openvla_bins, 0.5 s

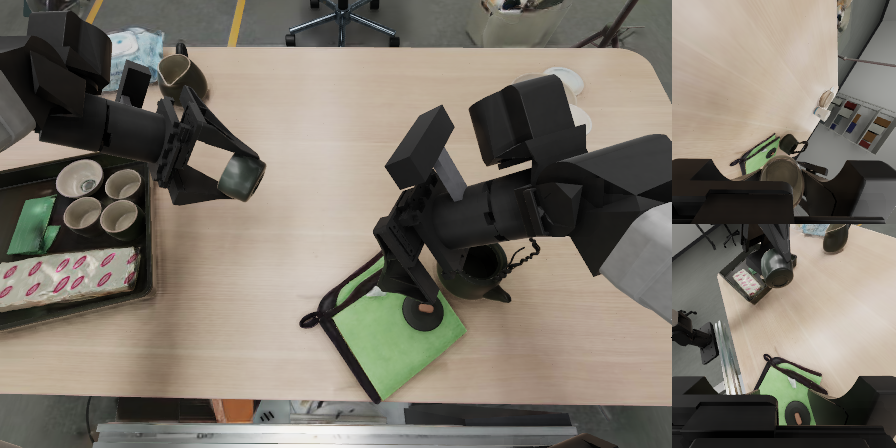R 77 48 437, -67 20 71, 46 -64 61, 73. L -121 -61 451, 73 10 68, 50 -75 -43, 57. Camera 548, -1 -43 -90

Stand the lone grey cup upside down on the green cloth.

101 100 103 121 72 211 255 156 131 106 95 186 93 162
